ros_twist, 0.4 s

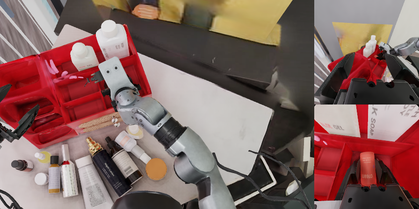R 394 132 152, 63 38 -68, 51 -86 -1, 33. L 281 289 315, 85 -53 -8, -53 -85 2, 71. Camera 119 1 952, 26 2 -97, 7 -100 0

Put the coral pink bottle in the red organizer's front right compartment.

right_twist: {linear: {x: 0.000, y: 0.003, z: 0.001}, angular: {x: -0.01, y: 0.02, z: 0.00}}
right_gripper: {position: 0.044}
left_twist: {linear: {x: 0.000, y: 0.000, z: 0.000}, angular: {x: 0.00, y: 0.00, z: 0.00}}
left_gripper: {position: 0.071}
